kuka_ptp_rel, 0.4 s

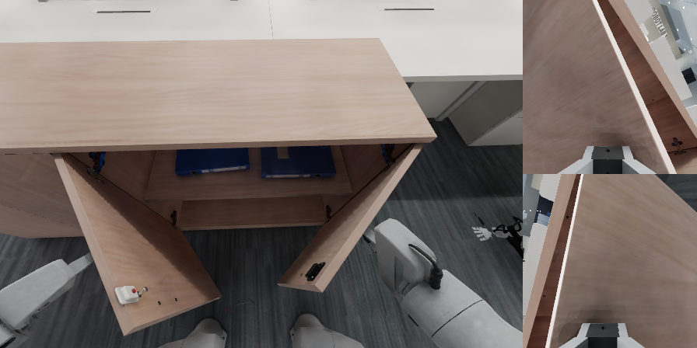R joints -14 -53 0 -110 32 111 90, 295 -235 837, 82 30 -48, -35 -40 -85, 0. L joints 9 -50 13 -107 -39 100 32, 274 307 836, 75 -50 -44, 5 -62 78, 0. Camera 221 -11 1248, 48 -3 -88, -4 -100 1

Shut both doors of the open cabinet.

R: PTP_REL {A1 0.02, A2 3.24, A3 4.30, A4 0.35, A5 1.80, A6 5.28, A7 0.84}
L: PTP_REL {A1 1.09, A2 1.70, A3 -6.62, A4 -1.19, A5 -1.01, A6 6.18, A7 -3.07}
